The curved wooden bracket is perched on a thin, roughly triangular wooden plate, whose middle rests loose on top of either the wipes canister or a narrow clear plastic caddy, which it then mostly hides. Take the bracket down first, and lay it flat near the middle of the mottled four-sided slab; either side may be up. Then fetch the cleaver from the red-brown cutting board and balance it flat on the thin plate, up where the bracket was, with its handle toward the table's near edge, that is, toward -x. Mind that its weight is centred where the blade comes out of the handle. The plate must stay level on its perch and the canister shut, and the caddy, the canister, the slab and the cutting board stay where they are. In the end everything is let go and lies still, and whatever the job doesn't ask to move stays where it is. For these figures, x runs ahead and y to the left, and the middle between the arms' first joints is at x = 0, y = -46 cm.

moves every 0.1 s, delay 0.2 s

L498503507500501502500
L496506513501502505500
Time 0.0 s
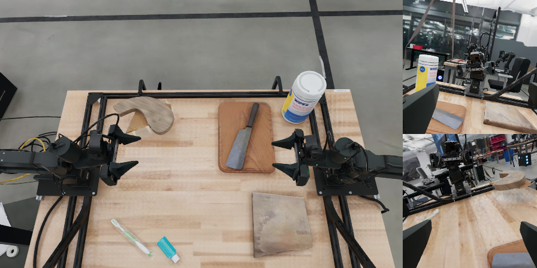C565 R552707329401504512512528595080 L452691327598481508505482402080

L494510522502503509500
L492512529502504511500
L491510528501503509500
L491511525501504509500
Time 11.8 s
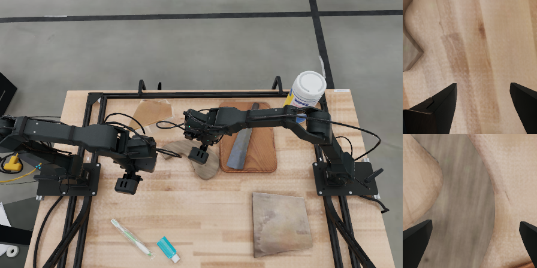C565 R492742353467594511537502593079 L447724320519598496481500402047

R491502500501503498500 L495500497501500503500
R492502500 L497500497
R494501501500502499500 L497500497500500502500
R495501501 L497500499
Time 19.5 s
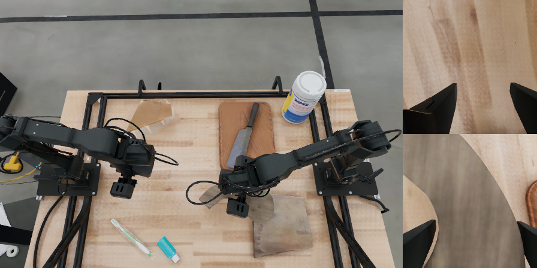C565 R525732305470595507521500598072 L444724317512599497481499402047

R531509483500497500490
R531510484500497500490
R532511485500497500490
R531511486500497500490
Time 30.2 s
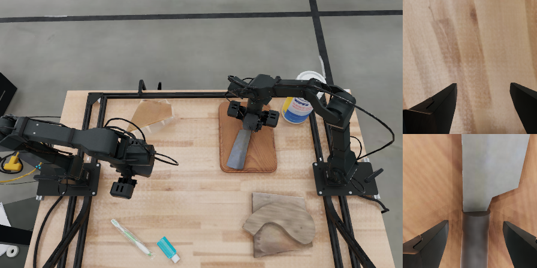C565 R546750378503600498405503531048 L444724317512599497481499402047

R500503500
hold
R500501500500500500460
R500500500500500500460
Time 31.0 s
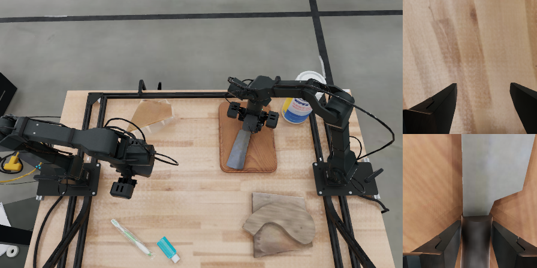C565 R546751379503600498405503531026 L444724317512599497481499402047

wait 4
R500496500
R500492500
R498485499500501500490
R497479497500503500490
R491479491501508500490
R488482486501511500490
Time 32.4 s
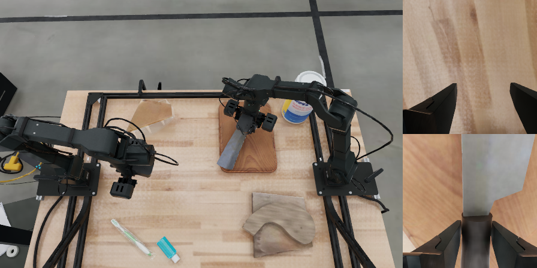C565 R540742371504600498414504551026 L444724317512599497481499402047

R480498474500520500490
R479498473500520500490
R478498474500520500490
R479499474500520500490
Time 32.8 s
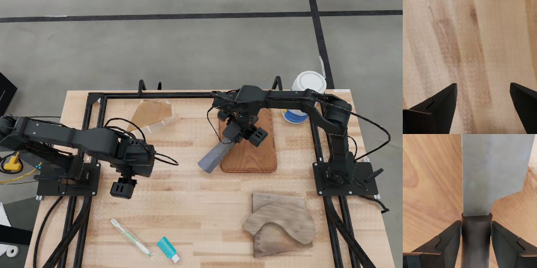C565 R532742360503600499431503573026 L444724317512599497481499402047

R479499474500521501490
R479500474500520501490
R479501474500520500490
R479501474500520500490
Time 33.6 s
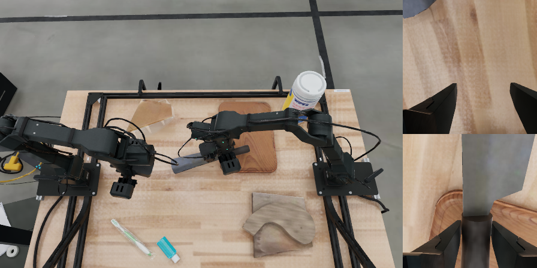C565 R516744339504600499481502598026 L444724317512599497481499402047

R479504474500520500490
R480504475500519500490
R487502485500513501490
R489502487500510501490
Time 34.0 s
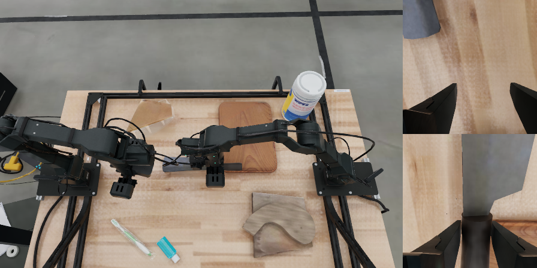C565 R509746330504600499505500600026 L444724317512599497481499402047

R490504487500509500490
R489504486500510500490
R492502491500507500490
R493502494500505501490
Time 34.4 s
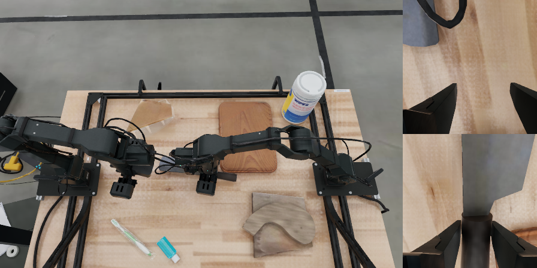C565 R505748324504600500520499598026 L444724317512599497481499402047

R495503494500504501490
R496503494500503501490
R496502496500503501490
R496501496
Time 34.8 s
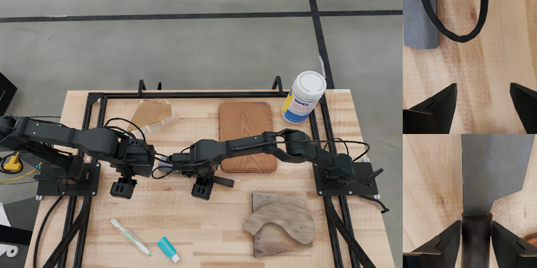C565 R503750321504600500528499596026 L444724317512599497481499402047

R497500497500502501490
R497501498
R498503499
R499503499
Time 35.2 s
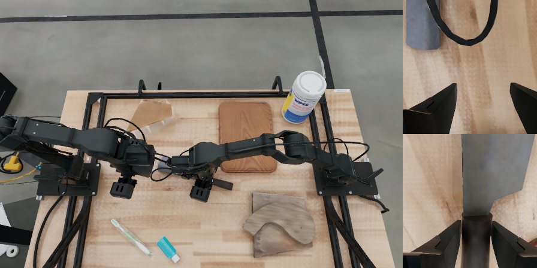C565 R502751320504600500530499595026 L444724317512599497481499402047

hold
hold
hold
hold
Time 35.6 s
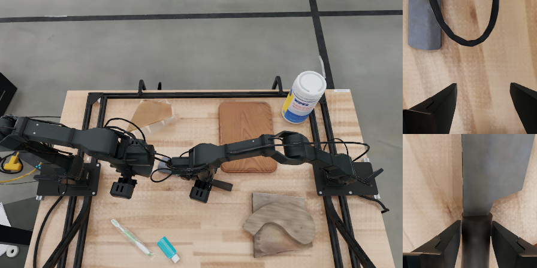C565 R501752320503600500530499595026 L444724317512599497481499402047

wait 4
R499502500
R500504500
R500505500
R501506500
R501506500
R501506500
R500506500
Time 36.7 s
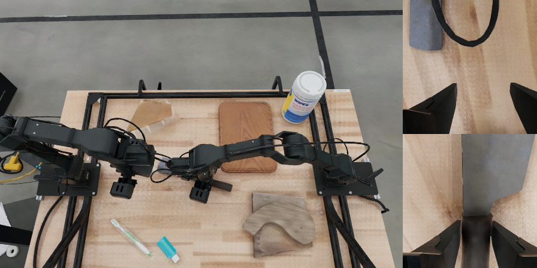C565 R501754320503600500530499595026 L444724317512599497481499402047

R501506500
R501507500
R502507500
R502507500
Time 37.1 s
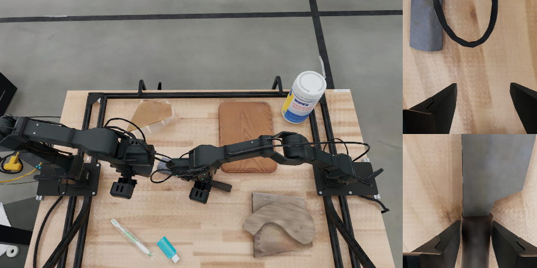C565 R501755320502600500530499595026 L444724317512599497481499402047

R500500500500500500490
R500500500
R500502499
R501503500
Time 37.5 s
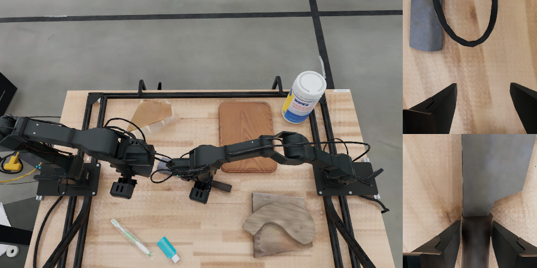C565 R501755320502600500530499595026 L444724317512599497481499402047

R501503500
R501502500500500500523
R501502500500500499523
R501502500500500499520
hold
R501502500
hold
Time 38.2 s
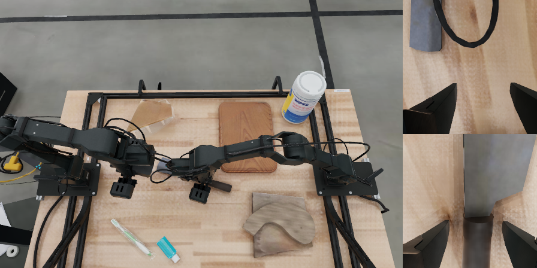C565 R501755320502600500530499595047 L444724317512599497481499402047

hold
R500496500
R500492500
R502483500
R504476500
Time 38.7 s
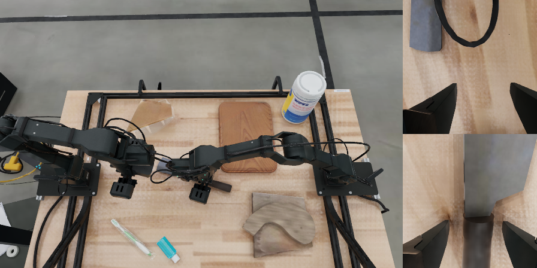C565 R501755320503600500530499595047 L444724317512599497481499402047

R514474500500500502500 L507502501
R524476501 L514504501500501500500
R519486501 L511503501
R521489501500500502500 L517504501501502501500
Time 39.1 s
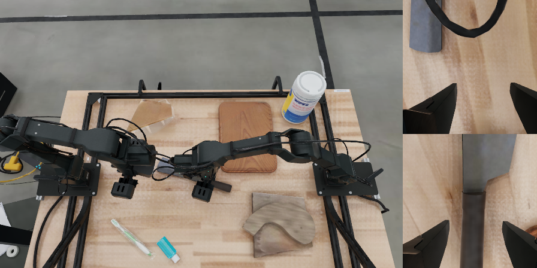C565 R505746320501600500530500595047 L446725318512599497482499402047

R529489500500500503500 L525507502501502502500
R533488500500500503500 L529509502501502502500
R533488501500500503500 L531510502501502502500
R533488501500500503500 L534511502500503503500
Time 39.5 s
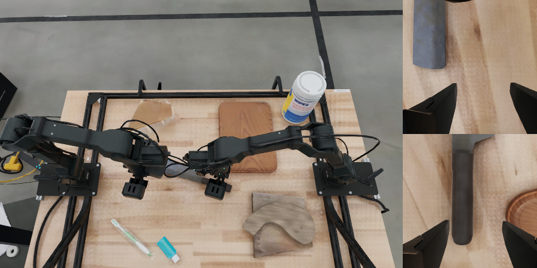C565 R515741320498600500530501595047 L454727318510599497479499402047

R534488500500500503500 L535511503500503503500
R533487500500500503500 L535511503500503502500
R534487500500500503500 L535511502501502502500
R534488501500500503500 L534511502501502502500
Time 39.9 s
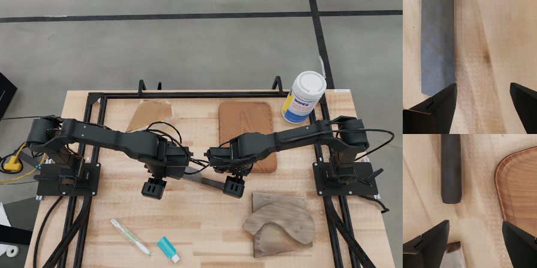C565 R530735320494600500530502595047 L469732319506600498476499403047

R532489501 L535510502501503502500
R530490500500500502500 L535511503501503503500
R528490500500500503500 L534510503501502503500
R517494500 L520506502
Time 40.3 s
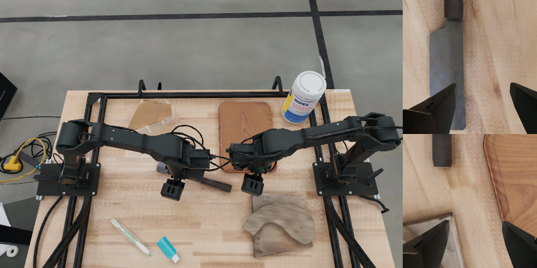C565 R542730321490599500530503595047 L483737319503600498472499404047

R509496500 L517505501500502501500
R507497500 L518506501
R507498501 L519507502500501501500
R506498501 L515505502501501501500
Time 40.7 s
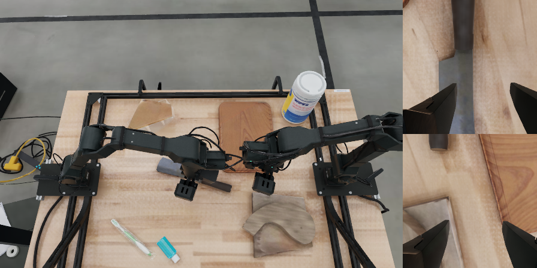C565 R548728321488599500530504595047 L491740320500600499470499405047

R505498500 L512503501
R504498500 L509503500
R502499500 L507502501
L506502501500501501500
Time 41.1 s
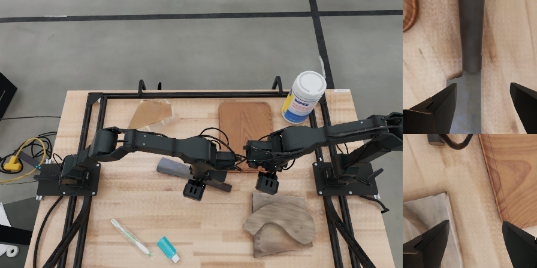C565 R550727321488599500531504595047 L496742320499600499469499405047

L505502500
L505501500
L505502500
L505501501
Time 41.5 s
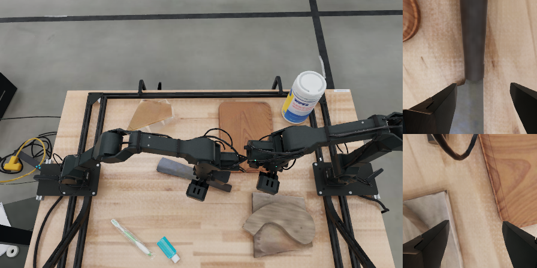C565 R550727321488599500531504595047 L499743320499600499469499405047

L504501501
L502501500
hold
hold
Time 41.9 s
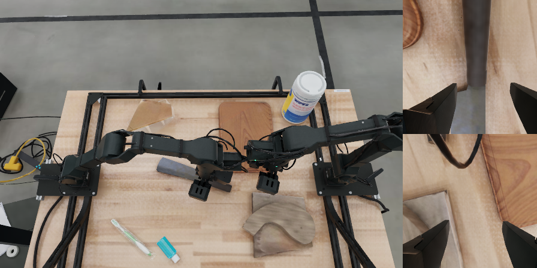C565 R550727321488599500531504595047 L500743320499600499469499405047

hold
L501505501500501501500
L503508503
L503513503
L503515502500501500500
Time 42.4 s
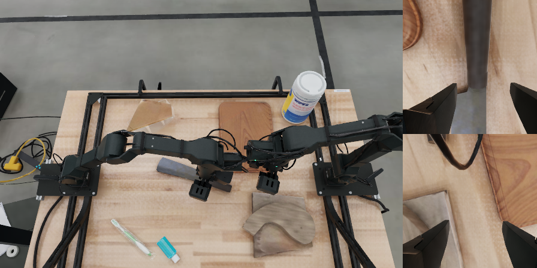C565 R550727321488599500531504595047 L500745321498600499468499405047

L502513502
L501511501
L500509500
L499509501
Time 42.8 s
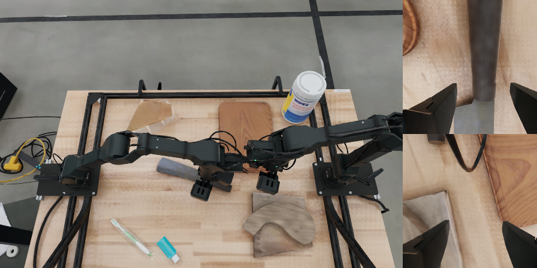C565 R550727321488599500531504595047 L501749322498600499467499406047

L499507501
L500506500
L500505500
L500505501
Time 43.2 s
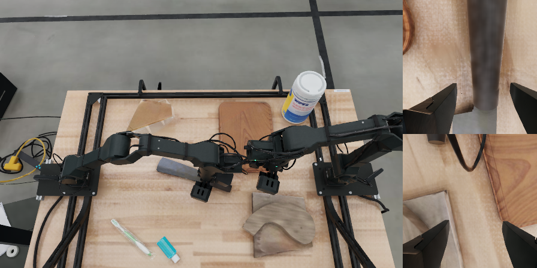C565 R550727321488599500531504595047 L501752322498600499467499406047

L500505500
L500503500
L500502501
hold
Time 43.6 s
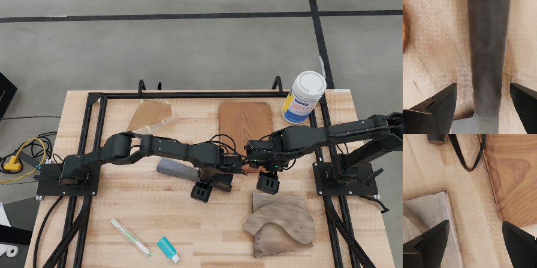C565 R550727321488599500531504595047 L501754322498600499467499406047

L500501500500500500460
L500501500500500500460
L500501500500500500465
L500500500500500500475
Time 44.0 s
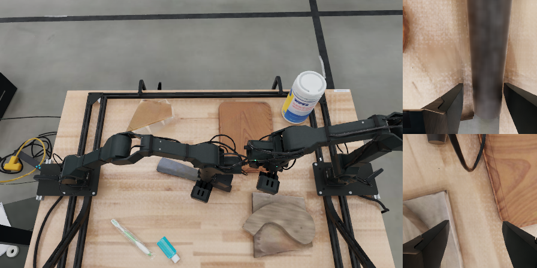C565 R550727321488599500531504595047 L501755322498600499467499406026

L500500500500500500475
L500500500500500500475
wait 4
L500496500
L499492500500501500490
L498480499500505500490
L497468498500508499490
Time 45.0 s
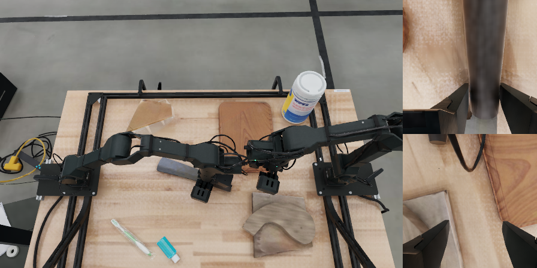C565 R550727321488599500531504595047 L501755322498600499467498406026

L492454501500513499490
L488449503500517499490
L480451511500519499490
L476454518500519499490
